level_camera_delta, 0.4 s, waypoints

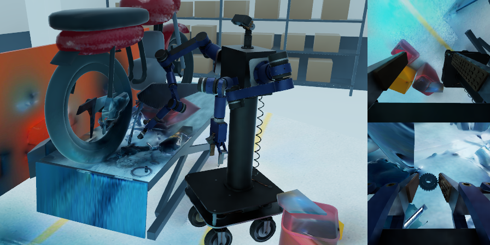R -279 832 2042, -63 73 25, 29 -8 95, 36. L 142 662 1335, -4 100 -1, -35 -1 94, 75. Camera 891, 0 34 94, 100 0 0

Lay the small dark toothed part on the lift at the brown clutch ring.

R510485475498486493464 L500500500500500500500
